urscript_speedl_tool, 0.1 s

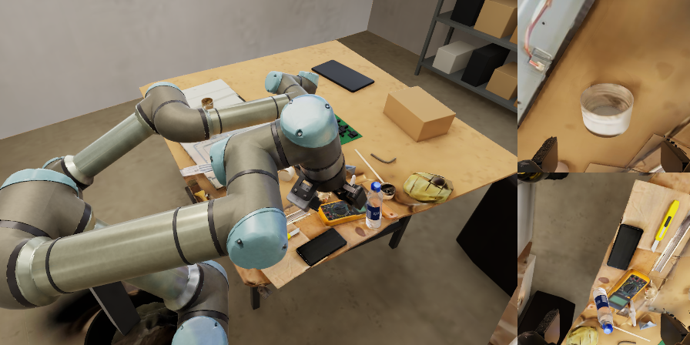R 159 567 519, 30 89 35, -76 0 65, 88. L 108 900 1004, -20 87 -45, 92 1 -39, 88. Camera 993, 0 69 72, 100 0 0

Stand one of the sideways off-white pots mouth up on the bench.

speedl(in_tool([0.000, 0.000, 0.000, 0.00, 0.00, 0.00]), a=5) # right
rq_move(0) # right
speedl(in_tool([-0.002, 0.005, -0.001, -0.02, 0.00, 0.03]), a=5) # left
rq_move(0) # left
